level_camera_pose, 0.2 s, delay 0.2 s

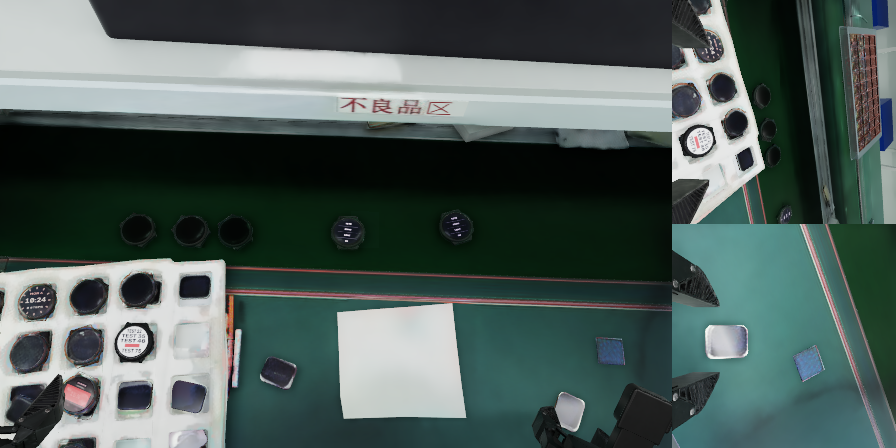R 322 829 42, 22 87 44, 90 0 -44, 62. L -353 680 113, 25 59 77, 96 -3 -29, 108. Camera 878, 0 93 38, 100 0 0
R580707261522587544590500456062 L412670278525559577596497471108

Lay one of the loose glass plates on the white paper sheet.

R583712268521587545591500458061
